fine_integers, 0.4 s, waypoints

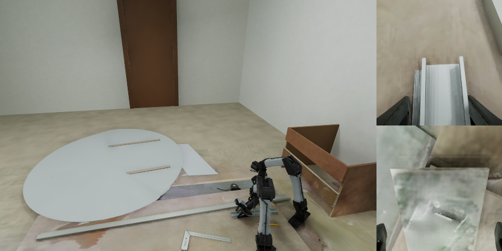R 357 -253 78, 1 0 -100, -100 1 -1, 94. L 286 107 64, 35 64 -68, 86 -52 -5, 49. Camera -350 1040 1242, 73 -55 -40, -60 -80 0
35666,-25304,7822,-22116,22235,-88,9369,28623,10686,6436,-22263,-12280,-9357,4876

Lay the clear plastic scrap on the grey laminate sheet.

35626,-25198,5913,-22074,22374,30,9439,24366,7215,11203,-23945,-13155,-7526,4988
